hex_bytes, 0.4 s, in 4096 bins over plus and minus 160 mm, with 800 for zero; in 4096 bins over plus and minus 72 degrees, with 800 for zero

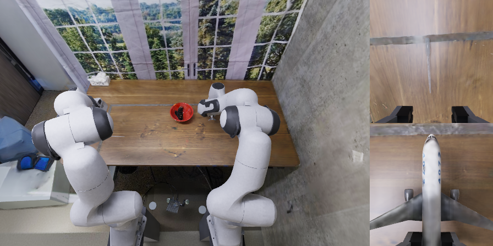R 192 1071 774, 0 100 0, 100 0 1, 16. L -476 972 638, 26 97 -2, 6 0 100, 37. Camera 1125, 1 83 55, 100 -1 0

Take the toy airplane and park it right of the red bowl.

7ED7E89668027FE7F5DA4C2B76C7097ED86F7C0922
